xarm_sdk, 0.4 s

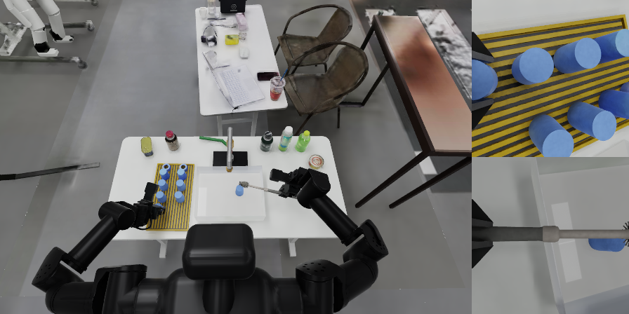R 444 -266 119, 6 29 -96, 98 -18 0, 15. L 392 321 50, 41 -10 -90, -27 -96 -1, 39. Camera -7 -29 1252, 49 -1 -87, -1 -100 1
right.set_servo_cartesian([444.1, -266.2, 119.1, 179.7, -17.0, 79.7])
right.set_gripper_position(118)
left.set_servo_cartesian([391.8, 321.1, 50.3, -179.2, -25.3, -15.8])
left.set_gripper_position(310)

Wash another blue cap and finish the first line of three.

right.set_servo_cartesian([474.5, -279.9, 114.7, 180.2, -17.0, 81.5])
right.set_gripper_position(0)
left.set_servo_cartesian([391.1, 321.4, 51.6, -179.2, -25.4, -15.8])
left.set_gripper_position(461)
